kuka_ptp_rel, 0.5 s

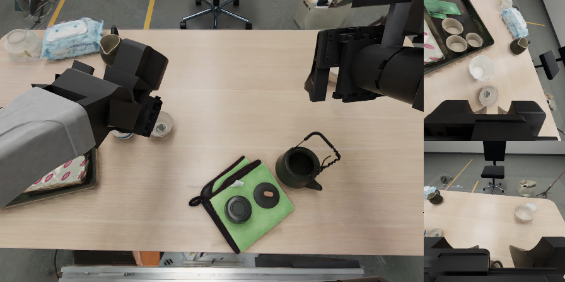R joints 2 75 70 -33 -2 -1, 363 -236 220, 78 5 -62, 7 -100 0, 74. L joints -27 96 73 -42 -31 -90, 380 112 116, 56 28 -78, 80 -40 44, 26. Camera 105 -14 548, 43 -1 -90, -5 -100 -1

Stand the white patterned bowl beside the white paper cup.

L: PTP_REL {A1 -0.42, A2 0.36, A3 5.63, A4 -5.68, A5 -0.35, A6 -0.50}
L: GRIP(66.3)
